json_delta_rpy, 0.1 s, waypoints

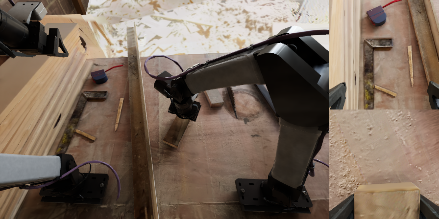R 286 -56 33, 32 -15 -93, -38 -92 2, 58. L 282 347 318, 52 1 -85, 0 -100 -1, 89. Camera -83 3 562, 59 4 -81, 4 -100 -2

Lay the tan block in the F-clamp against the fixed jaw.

{"right": {"position": {"x": 0.4, "y": -31.8, "z": 53.6}, "rotation": {"roll": 0.7, "pitch": -0.9, "yaw": -6.8}, "grip": 0.19}, "left": {"position": {"x": 0.1, "y": 0.0, "z": -0.3}, "rotation": {"roll": -0.1, "pitch": -0.2, "yaw": -0.4}}}
